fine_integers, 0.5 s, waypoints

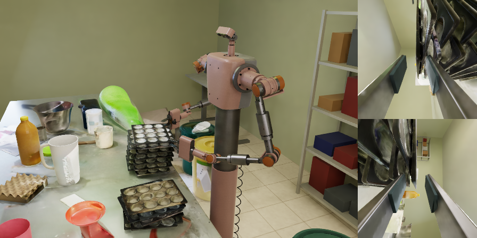R 335 -317 241, 86 50 2, -4 4 100, 30. L 375 -13 229, 50 -87 6, 3 -5 -100, 30. Camera 949 1675 1035, -32 -88 -34, -94 35 0
33488,-31674,24119,8502,15847,15576,2992,37480,-1291,22880,-4917,18641,-19757,3011

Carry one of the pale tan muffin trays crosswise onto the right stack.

25070,-23762,24894,8780,16323,15791,4110,37778,8915,23748,-4893,18679,-19501,4057
